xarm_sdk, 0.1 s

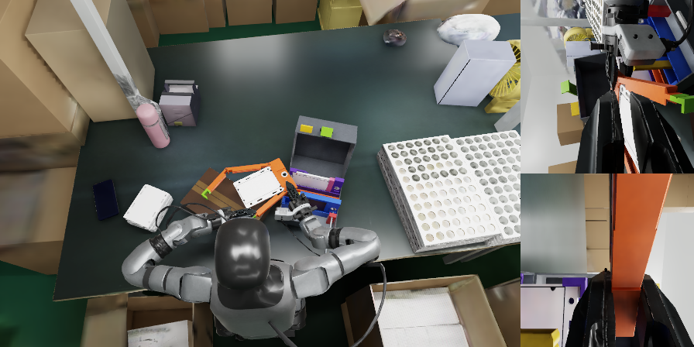R 331 -122 168, 93 38 0, 0 0 100, 14. L 215 -1 224, 27 -93 -27, -14 24 -96, 10. Camera -131 -30 1120, 47 0 -88, -5 -100 -2
right.set_servo_cartesian([331.2, -122.5, 168.4, 90.0, 0.2, 112.1])
right.set_gripper_position(148)
left.set_servo_cartesian([215.2, -1.3, 224.4, -105.6, -3.5, -162.9])
left.set_gripper_position(101)

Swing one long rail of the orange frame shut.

right.set_servo_cartesian([331.4, -122.3, 168.2, 90.1, 0.2, 112.1])
right.set_gripper_position(0)
left.set_servo_cartesian([211.0, -16.5, 204.1, -111.5, -5.7, -161.9])
left.set_gripper_position(89)
